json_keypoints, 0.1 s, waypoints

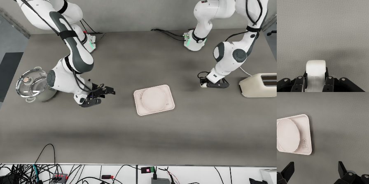R 555 -187 210, -8 45 -89, 10 -89 -45, 88. L 434 508 88, 1 -1 -100, -7 -100 1, 33. Camera 798 37 937, -34 -4 -94, 0 100 -5
{"right": {"points": [564.5, -241.2, 316.9, 549.8, -139.4, 234.7, 560.4, -235.5, 185.4]}, "left": {"points": [432.6, 509.9, 208.1, 431.8, 481.9, 88.4, 435.5, 534.6, 87.8]}}

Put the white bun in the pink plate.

{"right": {"points": [564.8, -242.4, 316.9, 549.4, -139.6, 236.0, 560.5, -235.2, 185.5]}, "left": {"points": [423.3, 505.5, 214.0, 421.5, 480.1, 93.9, 424.1, 532.1, 94.1]}}
